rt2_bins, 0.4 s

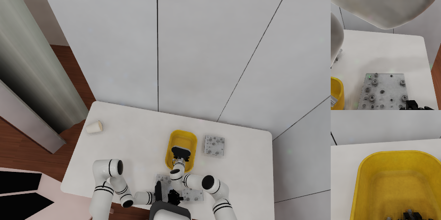R 462 -66 18, 61 -10 -79, -16 -99 0, 11. L 203 -74 79, 14 -80 -59, -98 -17 0, 0. Camera 47 24 1359, 46 3 -89, 11 -99 2

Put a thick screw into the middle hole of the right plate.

0 116 130 158 145 141 110 255 128 128 128 128 128 128 255
